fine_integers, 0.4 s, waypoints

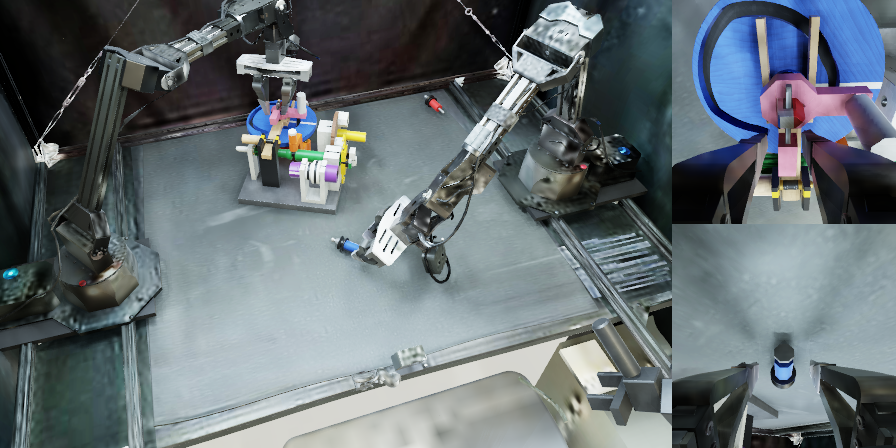R -62 -19 31, 39 42 -82, -73 68 0, 44. L 264 73 141, -15 8 -99, -47 -88 0, 24. Camera -712 228 864, 64 -19 -74, -29 -96 0
-6171,-1884,3052,-10213,23567,3234,4416,26413,7262,14107,-30018,7448,2612,2439

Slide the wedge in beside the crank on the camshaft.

-5509,-1193,1885,-10105,23601,3278,4462,25819,7391,14328,-29960,7549,2687,2634
